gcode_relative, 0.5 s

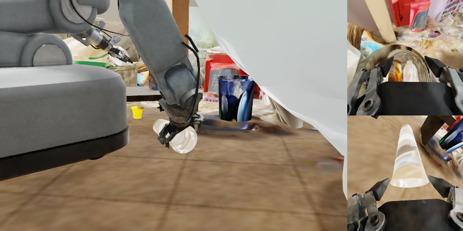R 159 -305 23, 56 49 -67, 83 -35 44, 101. L 593 504 193, 79 -22 -57, -27 -96 1, 81. Camera -665 -1102 339, 69 70 -21, 71 -70 1

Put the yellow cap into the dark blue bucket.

T1 G91 G1 X-10.8 Y-7.3 Z32.7 A0.0 B-0.1 C-2.5 S101.3
T2 G91 G1 X-16.6 Y-40.1 Z1.5 A1.3 B-0.8 C-6.1 S81.7
